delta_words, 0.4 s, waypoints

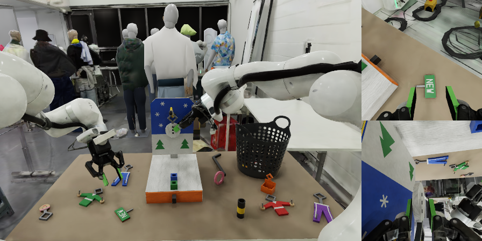R -23 368 930, -74 65 16, -21 0 -98, 29. L -258 473 691, 46 70 -55, -76 -1 -65, 48. Camera 611, -1 34 94, 100 2 0

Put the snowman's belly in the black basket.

R down 1 near 1 tipaway 0 close 29 L right 0 close 1
